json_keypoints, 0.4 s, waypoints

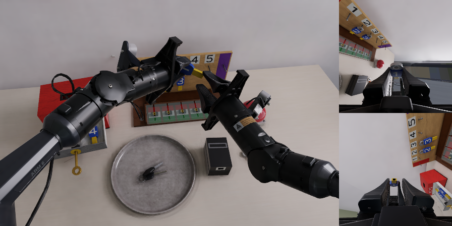R 392 -105 312, 94 34 3, -10 35 -93, 32. L 427 -52 333, 62 -71 -34, 9 -36 93, 27. Camera 14 24 698, 61 -7 -79, -12 -99 0
{"right": {"points": [279.3, -145.7, 307.8, 394.4, -113.6, 335.8, 389.4, -95.4, 287.6]}, "left": {"points": [352.7, 33.6, 373.5, 428.8, -60.4, 355.2, 424.4, -43.5, 311.2]}}

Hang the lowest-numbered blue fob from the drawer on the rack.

{"right": {"points": [243.6, -182.5, 323.4, 358.1, -143.5, 344.9, 354.8, -140.3, 292.9]}, "left": {"points": [343.8, 17.4, 360.1, 411.1, -75.1, 322.5, 412.0, -65.2, 305.1]}}
